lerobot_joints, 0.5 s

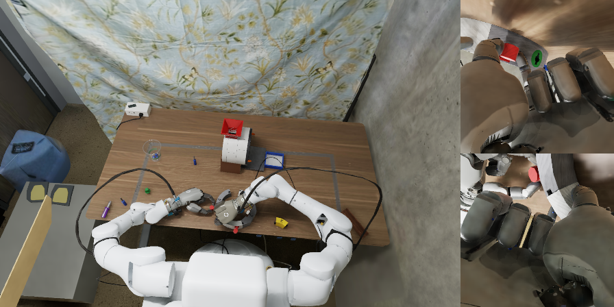R joints -9 -40 -70 -104 -114 54 -38, 360 62 38, 39 32 -86, 56 -82 -6, 30, tips -37 -152 234, -33 -191 234, -9 -152 134, 12 -153 130, 32 -157 124. L joints 23 58 80 -70 13 -54 30, 401 109 31, -20 -72 -67, 92 -38 13, 22, tips -53 152 226, -51 183 227, -23 155 127, -2 156 126, 18 164 119. Camera -106 5 1329, 54 2 -84, 6 -100 1
{"right_j1.pos": -8.6, "right_j2.pos": -39.7, "right_j3.pos": -69.5, "right_j4.pos": -104.3, "right_j5.pos": -113.9, "right_j6.pos": 54.0, "right_j7.pos": -37.8, "right_grip.pos": 32, "right_thumb_x.pos": -36.9, "right_thumb_y.pos": -152.1, "right_thumb_z.pos": 233.9, "right_index_x.pos": -33.4, "right_index_y.pos": -191.5, "right_index_z.pos": 234.1, "right_middle_x.pos": -9.4, "right_middle_y.pos": -151.7, "right_middle_z.pos": 133.9, "right_ring_x.pos": 11.9, "right_ring_y.pos": -153.3, "right_ring_z.pos": 129.6, "right_little_x.pos": 31.9, "right_little_y.pos": -156.6, "right_little_z.pos": 123.7, "left_j1.pos": 23.0, "left_j2.pos": 58.3, "left_j3.pos": 80.2, "left_j4.pos": -69.8, "left_j5.pos": 12.6, "left_j6.pos": -54.0, "left_j7.pos": 30.3, "left_grip.pos": 23, "left_thumb_x.pos": -52.9, "left_thumb_y.pos": 151.9, "left_thumb_z.pos": 226.3, "left_index_x.pos": -51.5, "left_index_y.pos": 183.3, "left_index_z.pos": 227.1, "left_middle_x.pos": -23.0, "left_middle_y.pos": 155.4, "left_middle_z.pos": 127.5, "left_ring_x.pos": -2.0, "left_ring_y.pos": 156.2, "left_ring_z.pos": 125.9, "left_little_x.pos": 18.4, "left_little_y.pos": 164.2, "left_little_z.pos": 119.5}

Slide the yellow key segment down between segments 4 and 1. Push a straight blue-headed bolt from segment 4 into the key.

{"right_j1.pos": -10.3, "right_j2.pos": -46.1, "right_j3.pos": -63.3, "right_j4.pos": -112.2, "right_j5.pos": -102.8, "right_j6.pos": 57.5, "right_j7.pos": -31.4, "right_grip.pos": 41, "right_thumb_x.pos": -38.3, "right_thumb_y.pos": -149.7, "right_thumb_z.pos": 234.5, "right_index_x.pos": -34.7, "right_index_y.pos": -195.5, "right_index_z.pos": 235.0, "right_middle_x.pos": -9.4, "right_middle_y.pos": -151.7, "right_middle_z.pos": 133.9, "right_ring_x.pos": 12.0, "right_ring_y.pos": -153.3, "right_ring_z.pos": 129.6, "right_little_x.pos": 31.9, "right_little_y.pos": -156.6, "right_little_z.pos": 123.7, "left_j1.pos": 22.5, "left_j2.pos": 66.4, "left_j3.pos": 79.7, "left_j4.pos": -78.7, "left_j5.pos": 6.4, "left_j6.pos": -51.1, "left_j7.pos": 29.1, "left_grip.pos": 33, "left_thumb_x.pos": -54.1, "left_thumb_y.pos": 149.7, "left_thumb_z.pos": 226.9, "left_index_x.pos": -52.7, "left_index_y.pos": 186.9, "left_index_z.pos": 228.0, "left_middle_x.pos": -23.0, "left_middle_y.pos": 155.3, "left_middle_z.pos": 127.6, "left_ring_x.pos": -2.0, "left_ring_y.pos": 156.2, "left_ring_z.pos": 125.9, "left_little_x.pos": 18.4, "left_little_y.pos": 164.2, "left_little_z.pos": 119.5}
